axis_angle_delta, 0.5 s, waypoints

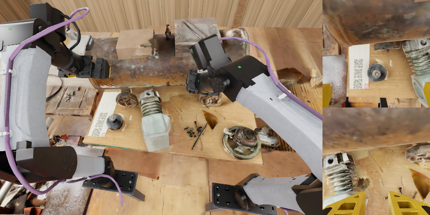R 300 -51 256, 59 24 -77, 9 -97 -23, 19. L 275 300 312, 49 1 -87, 4 -100 1, 93. Camera -90 -20 694, 54 14 -83, 14 -99 -7

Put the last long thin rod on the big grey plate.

right position: -10.2 -1.4 -16.8; rotation: 0.12 -0.25 -0.96 38.6; gripper: 1.9
left position: 0.0 0.0 0.0
